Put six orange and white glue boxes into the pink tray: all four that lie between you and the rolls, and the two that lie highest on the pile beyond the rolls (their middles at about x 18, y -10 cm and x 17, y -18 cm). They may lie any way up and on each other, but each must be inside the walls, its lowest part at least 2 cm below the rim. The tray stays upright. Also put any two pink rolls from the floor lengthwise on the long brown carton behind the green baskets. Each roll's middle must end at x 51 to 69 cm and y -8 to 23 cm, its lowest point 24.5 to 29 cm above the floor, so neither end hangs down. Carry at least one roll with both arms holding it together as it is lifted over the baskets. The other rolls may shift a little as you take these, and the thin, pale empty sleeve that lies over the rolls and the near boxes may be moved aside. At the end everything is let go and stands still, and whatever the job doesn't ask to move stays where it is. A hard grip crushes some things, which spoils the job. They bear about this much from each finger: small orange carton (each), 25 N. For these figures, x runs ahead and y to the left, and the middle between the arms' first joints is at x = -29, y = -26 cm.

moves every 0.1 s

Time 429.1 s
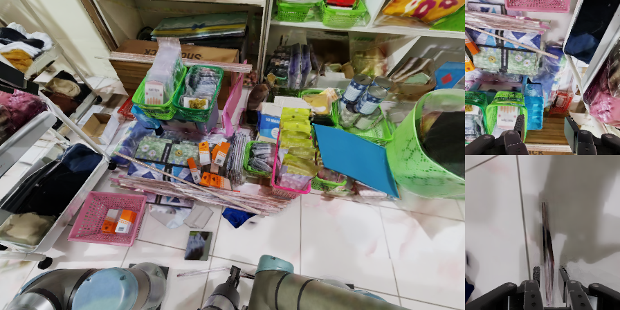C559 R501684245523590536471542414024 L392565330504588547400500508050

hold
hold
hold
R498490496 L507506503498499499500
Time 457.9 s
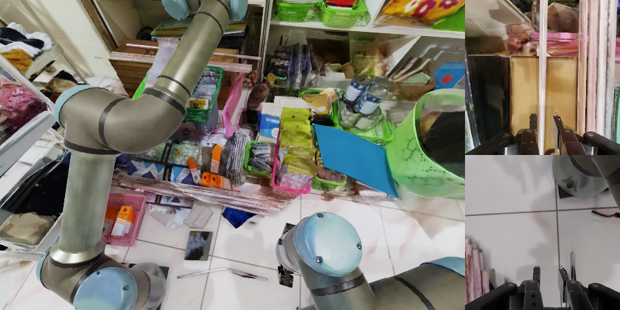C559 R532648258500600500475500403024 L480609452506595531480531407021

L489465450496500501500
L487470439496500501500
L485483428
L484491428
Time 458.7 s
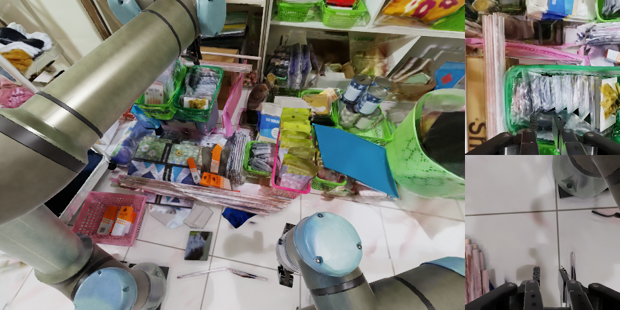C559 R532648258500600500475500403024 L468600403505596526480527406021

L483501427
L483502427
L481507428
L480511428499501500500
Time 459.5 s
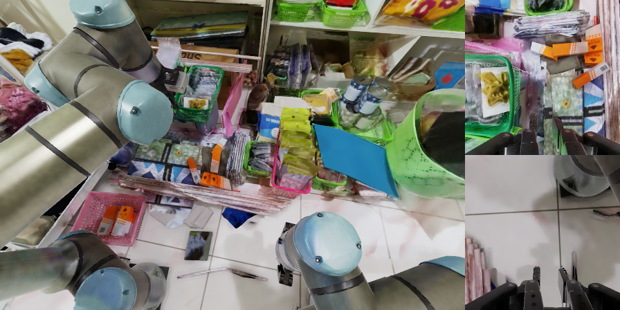C559 R531649259500600502475502403024 L453610351503597526479526406021

R494508528508499501500 L475536439501500503500
R493509530508499502500 L475538441501500503500
R493511530508499501500 L474540442500500504500
R493511530508499501500 L474540442501499504500
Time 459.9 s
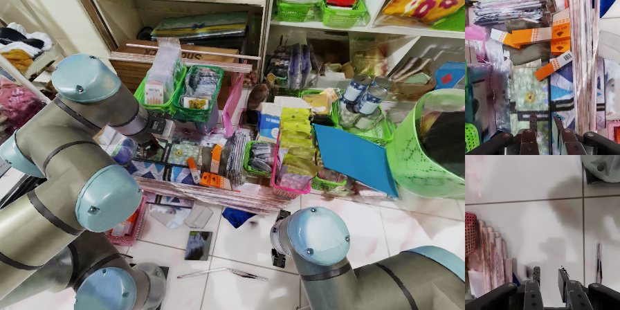C559 R529652270498599512476511403024 L443624330499596527478526406021

R493512530508499501500 L474542443500499504500
R494512530508499502500 L474543445501499503500
R494514529507499501500 L478547456
R495514529507499501500 L482549467
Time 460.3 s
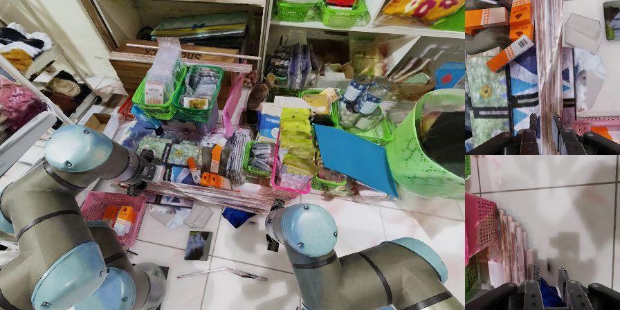C559 R527656281496597522477520405024 L434640311496596528478526406021

R495515526506499501500 L489541482
R496513523505499501500 L493530490
R498509513 L498515497
R500504505 L499507499
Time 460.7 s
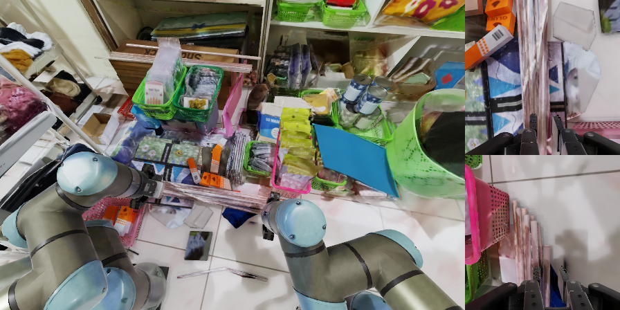C559 R525660288495596527478525406024 L432650308496596527478526406021

hold
hold
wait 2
R500510503 L499510502
R499519507 L499520505
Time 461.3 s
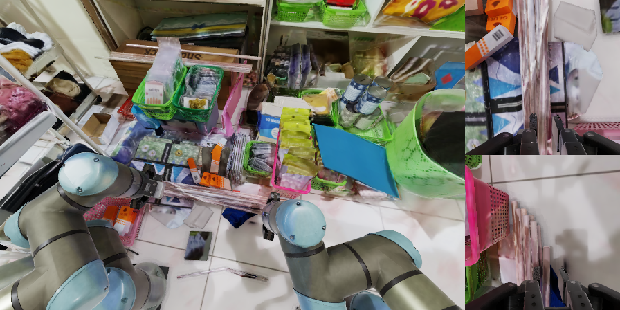C559 R525661288495596527478525406024 L432650308496596528478526406021

R499534511 L498534508
R498540513 L498541510
R499537510 L498536509
R498527507 L498527507
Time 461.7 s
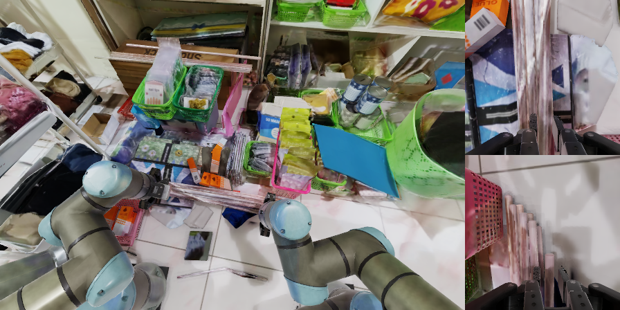C559 R525675293495596527478525406024 L431664312495596528478526406021

R499517505 L499517504
R499514504 L499515503
R499508502 L500508502
R499505501 L500505501
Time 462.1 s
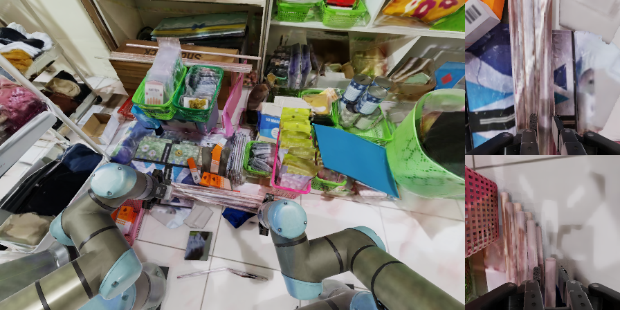C559 R525679294495596527478525406024 L431669313495596528478526406021

R499501500500500500476 L500501500500500500479
R500501500500500500476 L500500500500500500479
R500500500500500500478 L501499500500500500480
R500500500500500500488 L501499500500500500488
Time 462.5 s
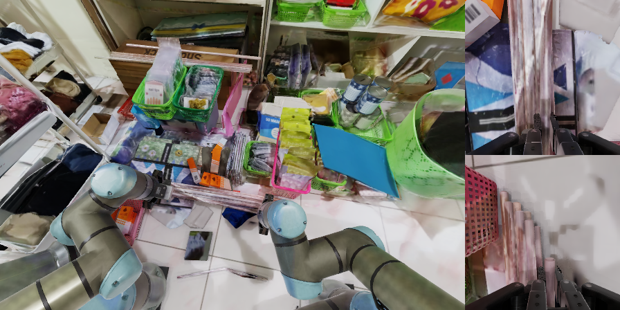C559 R525680294495596527478525406012 L431669313495596528478526406012

R500500500500500500488 L501500500500500500488
R500500500500500500488 L500500500500500500488
hold
R500491500 L500491500
R500482500 L500482500
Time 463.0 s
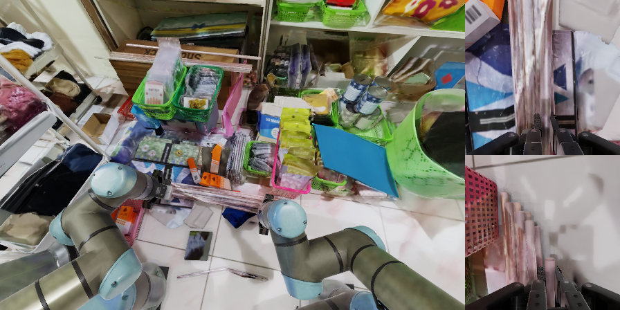C559 R525678294495596527478525406012 L431668313495596527478526406012

R500472501 L500472501
R500469501 L500469501
R500463504 L500465504
R500459506500500499490 L500463505500500499490
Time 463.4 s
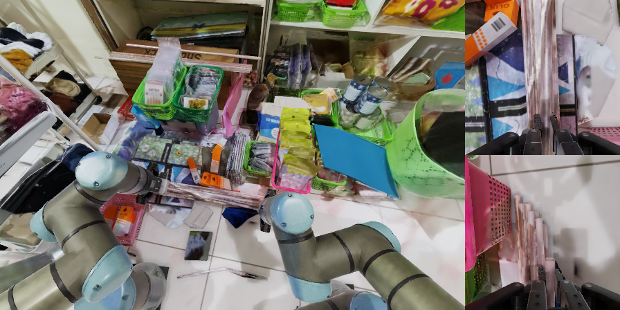C559 R525666295496596527478525406012 L431656314495596528478526406012

R500446511500500498490 L499455511499500498490
R500436515500500497490 L499448515499500497490
R499429518500500497490 L499442520499500496490
R499430519500500497490 L499442520499500496490
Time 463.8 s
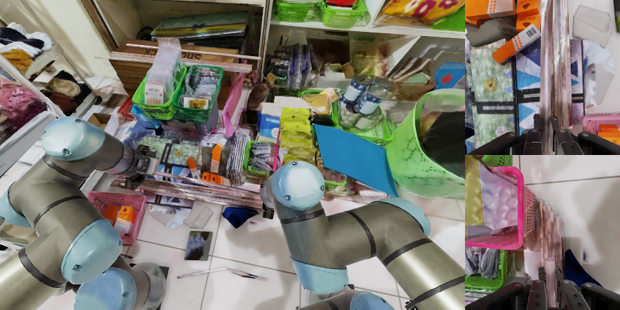C559 R525644300499596526479525406012 L431637319499596527479526406012

R497431524500500497490 L497444526499500496490
R496433529500501496490 L497446530499501497490
R494440537500501497490 L494450538
R493445541 L494451541500500498490
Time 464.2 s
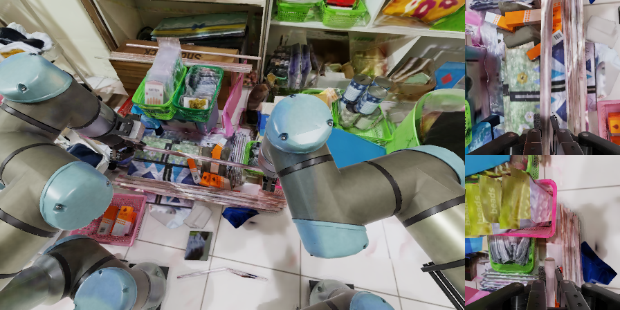C559 R524620311503596526479526406012 L429617331503596526479526406012

R492451548 L492456548
R491454551501500499490 L491459551501500498490
R490458554 L491463554
R490459554501500498490 L490464554
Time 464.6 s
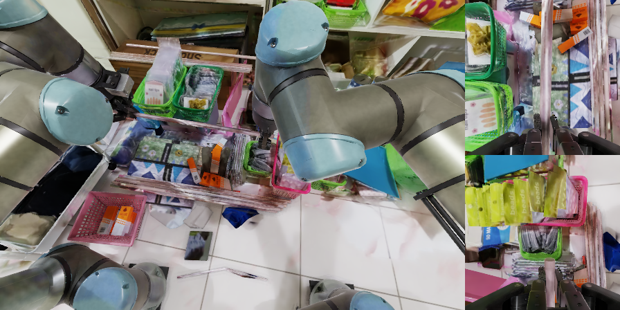C559 R521603330504596527479528406012 L426602350504596527480528406012

R490462556 L490466556501500499490
R490464557 L490468557
R490470560501500499490 L490474560501500498490
R490473562502500498490 L490477562
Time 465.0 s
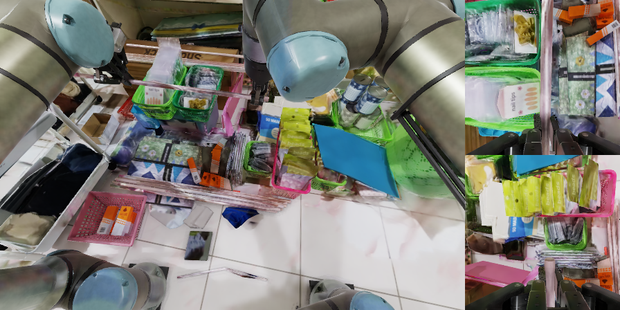C559 R517591351506596528480529406012 L423590371506596529480529407012

R490480565504500498490 L490483565503500498490
R490484566505500498490 L490485565505500499490
R490491567506500499490 L491492567507500499490
R491494568506500499490 L491495568506500499490
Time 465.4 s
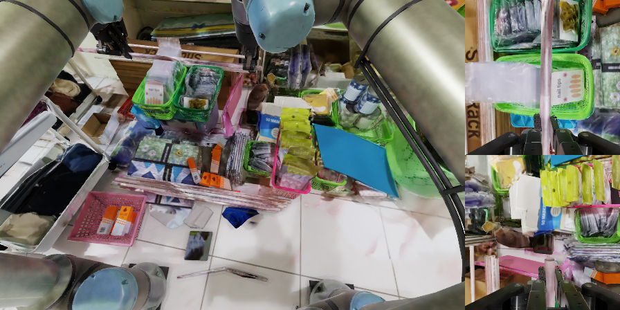C559 R514585372508594533480534408012 L420585392507594534480535408012

R491499568506500499490 L491500568506500499490
R491500568506500499490 L491501568505500498490
R491502568506500499490 L491502568506500499490
R492502569506500499490 L492502568506500498490
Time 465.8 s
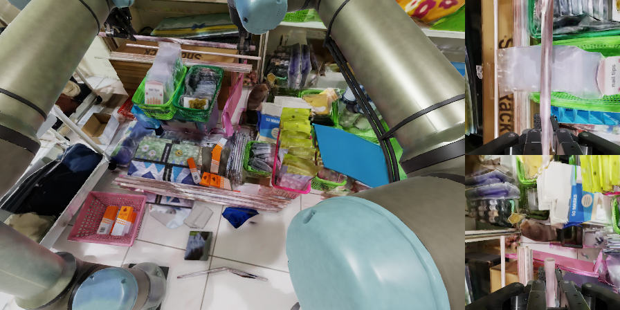C559 R511585397509591541481542411012 L417585417509591541481542411012

R491502569506500499490 L491502568506500499490
R491501569506500498490 L491502568505500498490
R492507566506500498490 L491508566506500499490
R493513564506500498490 L492515564506500499490
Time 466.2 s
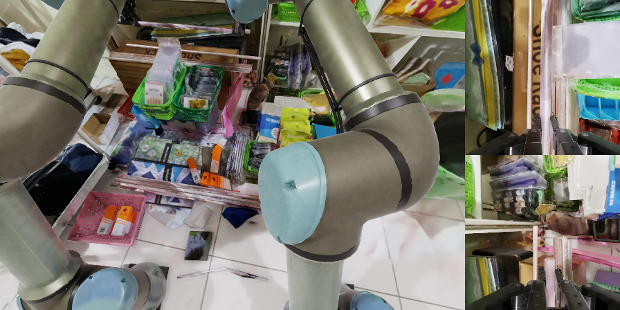C559 R508586424511587548482550415012 L414586444511587548482550415012

R494527553501499500490 L494527553501500500490
R496534544496500501490 L495535544496500500490
R498545531493500502490 L497546531493500501490
R499548526493500501490 L498549526493500501490
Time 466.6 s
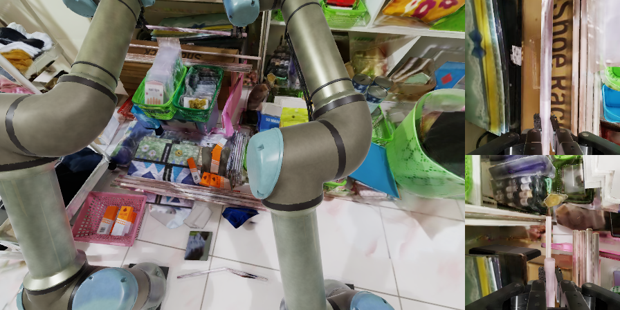C559 R507599439510589545481546413012 L413599460510588545481547413012

R500541518495500501490 L499542518495500501490
R500530515496500501490 L499531514496500501490
R500516507 L499517507
R500508504 L499508503
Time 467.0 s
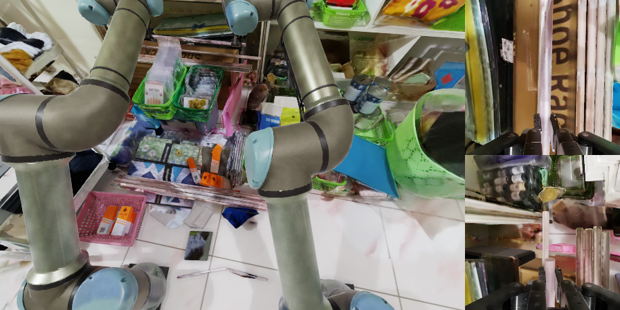C559 R506609444509591541481542411012 L413608464509590542481543412012

L499503500
L499502500
hold
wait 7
R500508501 L499509501
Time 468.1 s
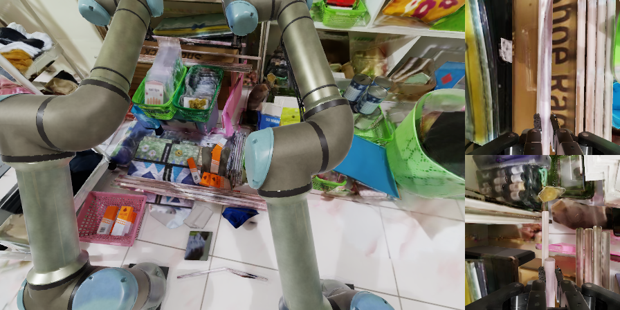C559 R506609444509591541481542411012 L413609464509591541481542411012

R500517502 L500517502
R501525503 L500526504
R501524503 L500525504
R501519502 L500520503
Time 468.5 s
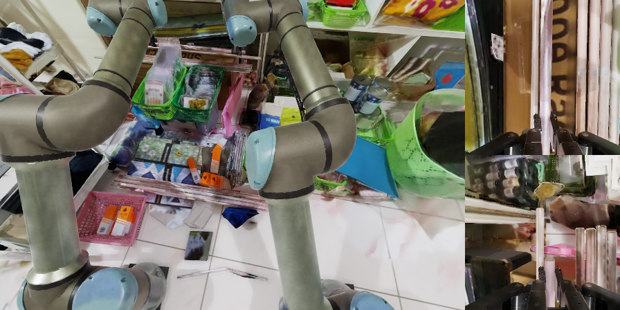C559 R506618446509591541481542411012 L413618465509591541481542411012

R501515501 L500516501
R501509500 L500511500
R501509499 L500510500
R501503499 L500504500
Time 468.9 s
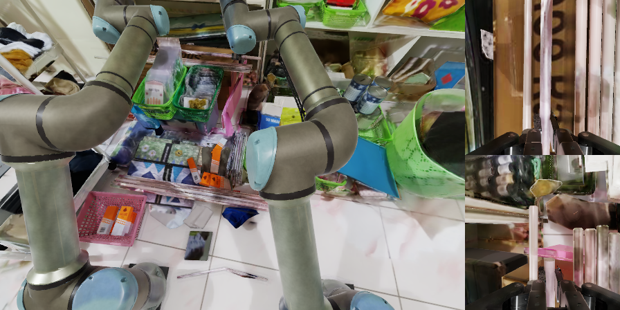C559 R506623446509591541481542411012 L413623466509591541481542411012

hold
R501497499500500499514 L500498500500500500514
R501498499500500499510 L500498500500500500510
R501498499500500499510 L500498500500500500510
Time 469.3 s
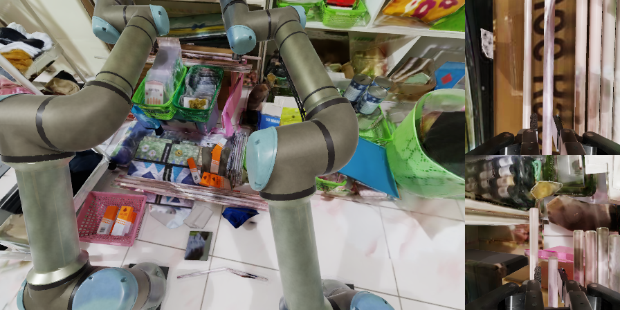C559 R507623446510591541481542411022 L412623466509591541481542411022

hold
hold
hold
hold
R498490497 L500491497
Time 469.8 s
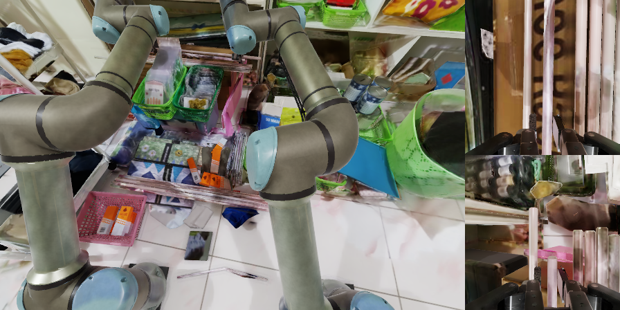C559 R507623445510591541481542411022 L412623466509591541481542411022

R498482493 L499482493
R498471489 L498471488
R498468487 L498465486
R497464480 L497462479
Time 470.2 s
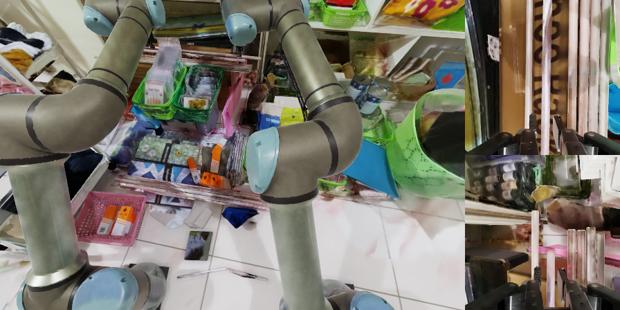C559 R506614441510591541481542411022 L412614462509591541481542411022

R498462474 L497460473
R499462467 L498460467
R499463467 L498462466
R499471473 L499470472
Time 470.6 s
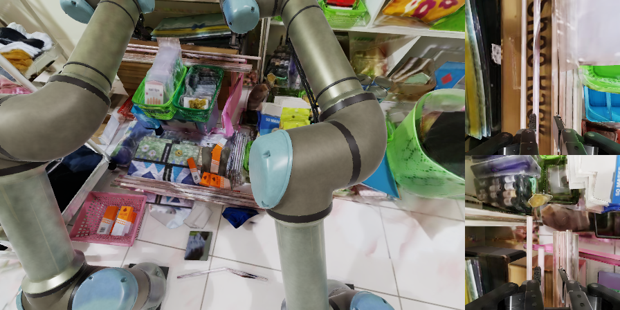C559 R505600430510591541481542411022 L411601451509591541481542411022

R499478481 L499477479
R500491491 L500489490
R500496496 L500494496
hold
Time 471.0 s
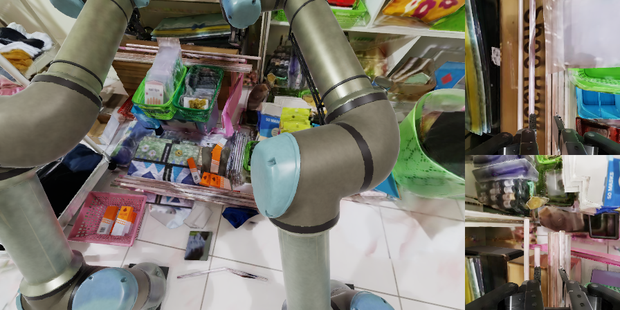C559 R505597427510591541481542411022 L411597447509591541481542411022

L500498500
hold
hold
hold
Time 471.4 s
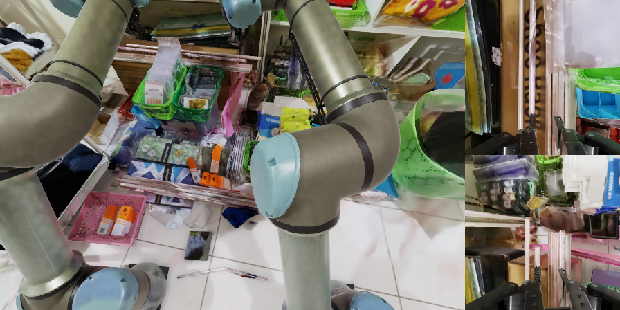C559 R505597427510591541481542411022 L411597447509591541481542411022

hold
hold
hold
hold
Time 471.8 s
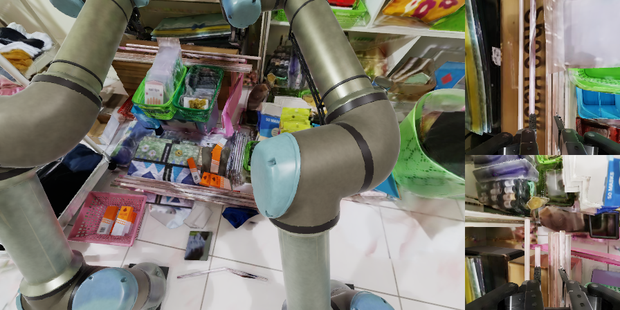C559 R505596427510591541481542411022 L411597447509591541481542411022

hold
hold
hold
hold
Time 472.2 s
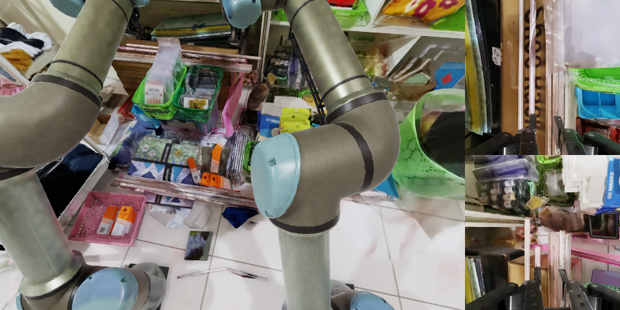C559 R505596427510591541481542411022 L411597447509591541481542411022

hold
hold
hold
hold
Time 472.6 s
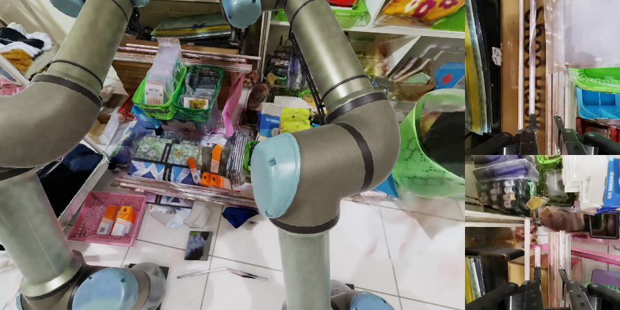C559 R505596427510591541481542411022 L411597447509591541481542411022

done
